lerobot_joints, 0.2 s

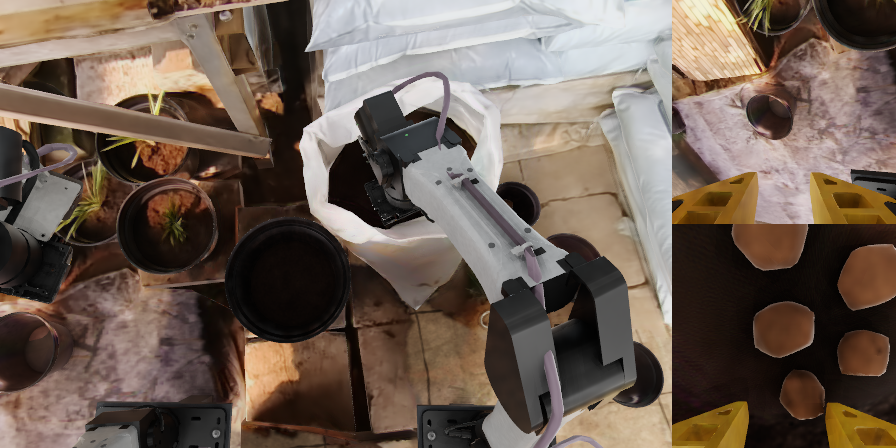R joints 23 117 85 -58 10 -1, 361 -128 196, 7 -14 -99, 40 -90 16, 38. L joints 5 79 84 -88 -23 21, 230 334 390, 7 40 -92, -25 -88 -40, 25. Camera 166 -21 881, 22 1 -97, 1 -100 -1
{"right_j1.pos": 22.7, "right_j2.pos": 116.9, "right_j3.pos": 85.1, "right_j4.pos": -58.1, "right_j5.pos": 9.7, "right_j6.pos": -1.0, "right_grip.pos": 40, "left_j1.pos": 4.5, "left_j2.pos": 79.4, "left_j3.pos": 83.8, "left_j4.pos": -88.4, "left_j5.pos": -22.6, "left_j6.pos": 20.9, "left_grip.pos": 27}

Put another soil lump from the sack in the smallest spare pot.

{"right_j1.pos": 22.4, "right_j2.pos": 118.7, "right_j3.pos": 84.9, "right_j4.pos": -57.4, "right_j5.pos": 10.7, "right_j6.pos": -0.9, "right_grip.pos": 40, "left_j1.pos": 4.5, "left_j2.pos": 79.4, "left_j3.pos": 83.8, "left_j4.pos": -88.4, "left_j5.pos": -22.6, "left_j6.pos": 20.9, "left_grip.pos": 28}
